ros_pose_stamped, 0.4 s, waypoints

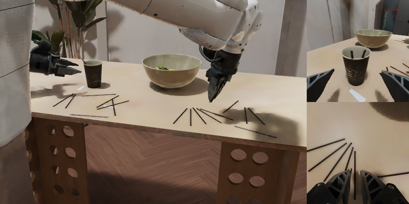R 502 -375 48, 12 24 -96, 91 -42 1, 16. L 557 138 75, 61 -75 -26, -77 -63 0, 85. Camera -513 -510 450, 88 29 -38, 31 -95 0
right_pose: {position: {x: 0.5016, y: -0.3750, z: 0.0479}, orientation: {x: -0.834, y: -0.534, z: -0.117, w: 0.072}}
right_gripper: {position: 0.0160}
left_pose: {position: {x: 0.5574, y: 0.1379, z: 0.0749}, orientation: {x: 0.717, y: -0.338, z: 0.551, w: 0.262}}
left_gripper: {position: 0.0848}

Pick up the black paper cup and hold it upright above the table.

right_pose: {position: {x: 0.5029, y: -0.3681, z: 0.0260}, orientation: {x: -0.834, y: -0.535, z: -0.115, w: 0.073}}
right_gripper: {position: 0.0157}
left_pose: {position: {x: 0.5619, y: 0.1313, z: 0.0723}, orientation: {x: 0.716, y: -0.338, z: 0.552, w: 0.261}}
